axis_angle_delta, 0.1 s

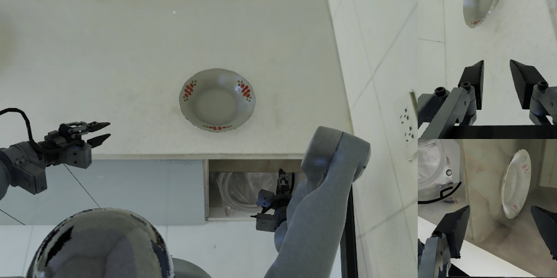R 463 -330 113, 83 -4 -56, 56 -2 83, 65. L 417 149 521, 63 -60 -50, -57 8 -81, 30. Camera -17 -101 1327, 46 1 -89, 2 -100 0

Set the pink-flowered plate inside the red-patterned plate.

right position: 0.8 -0.6 -0.3; rotation: 0.02 -0.97 0.22 2.1; gripper: 6.5
left position: 0.0 0.0 0.0; gripper: 3.0
